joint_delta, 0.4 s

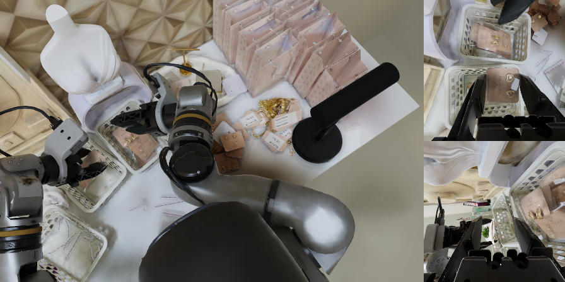R joints -100 22 -120 17 -96 68 79, 365 20 130, 49 79 -38, -13 -36 -92, 45. L joints -64 52 -42 13 -20 47 -73, 338 104 115, 11 -57 -81, -95 -30 8, 44. Camera 49 6 743, 29 -18 -94, -54 -84 0

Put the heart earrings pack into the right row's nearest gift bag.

R551442456673542528466499 L499495516514483485487497
